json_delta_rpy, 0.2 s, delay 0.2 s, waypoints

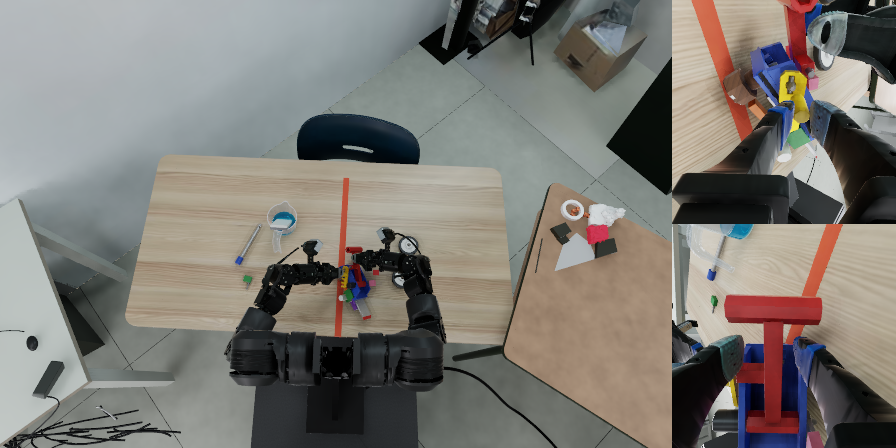R 312 -59 79, 26 80 -55, 26 -60 -75, 35. L 259 3 103, 19 -78 -60, -22 -63 74, 11. Camera -41 -6 1324, 35 1 -94, 2 -100 -1

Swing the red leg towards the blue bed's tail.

{"right": {"position": {"x": 4.5, "y": 6.4, "z": -7.2}, "rotation": {"roll": 0.2, "pitch": 0.7, "yaw": 0.0}, "grip": 0.39}, "left": {"position": {"x": -0.4, "y": -0.1, "z": 0.5}, "rotation": {"roll": 0.2, "pitch": 0.6, "yaw": 0.0}, "grip": 0.00}}
